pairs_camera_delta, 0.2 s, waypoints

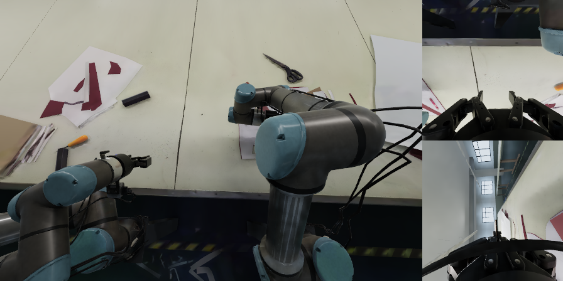R 398 -79 715, 98 13 -12, 7 33 94, 5. L -280 68 637, 3 -9 100, -100 -3 3, 68. Camera 794, -1 -39 -92

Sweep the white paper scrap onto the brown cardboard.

R: position x=+89 y=-61 z=+31 rotation rx=+0.2 ry=+5.3 rz=+13.5 grip=-5 | L: position x=+0 y=+0 z=+0 rotation rx=+0.0 ry=+0.0 rz=+0.1 grip=-1
